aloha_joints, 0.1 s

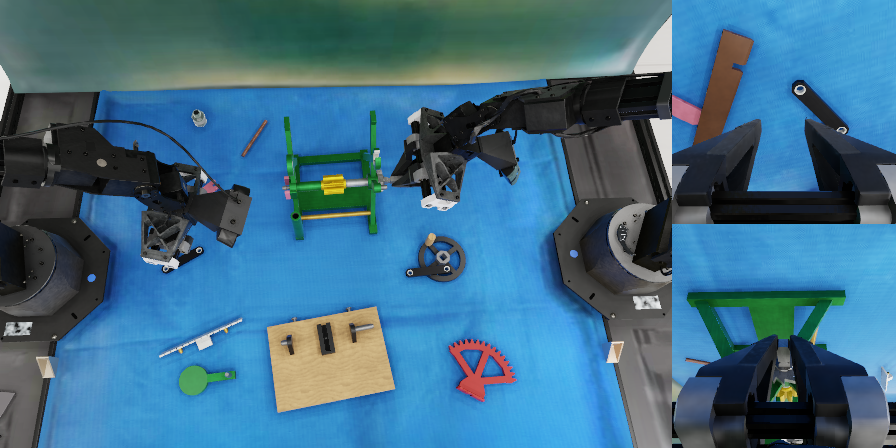R joints -28 -1 41 33 28 123, 131 -116 86, -3 48 -88, -100 -5 0, 8. L joints 15 -7 48 0 50 28, 62 232 54, 0 2 -100, -97 23 0, 32. Camera -207 3 771, 36 -1 -93, -3 -100 0
[0.259, -0.129, 0.834, -0.005, 0.881, 0.490, 0.48, -0.480, -0.011, 0.718, 0.583, 0.491, 2.152, 0.12]

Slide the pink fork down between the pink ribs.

[0.300, -0.122, 0.813, -0.005, 0.884, 0.705, 0.49, -0.474, -0.006, 0.711, 0.587, 0.483, 2.150, 0.00]
